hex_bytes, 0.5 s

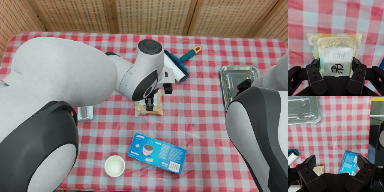R 260 546 151, -1 100 -1, -6 -1 -100, 85. L 24 814 294, 1 99 -14, 6 -14 -99, 61. Camera 862, 1 93 36, 100 -1 0

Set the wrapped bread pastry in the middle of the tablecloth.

8008008008008008000058027FC82581281580C49C
